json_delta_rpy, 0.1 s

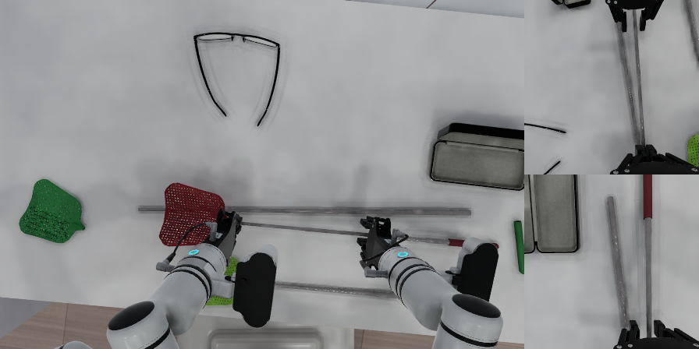R 313 -161 44, 16 13 -98, -98 12 -15, 28. L 332 58 81, 21 -20 -96, -96 12 -24, 8. Camera 454 -5 860, -5 2 -100, 1 -100 -2

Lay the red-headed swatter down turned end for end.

{"right": {"position": {"x": -0.7, "y": 0.0, "z": 0.2}, "rotation": {"roll": 0.0, "pitch": 0.0, "yaw": -0.4}, "grip": 0.35}, "left": {"grip": 0.00}}
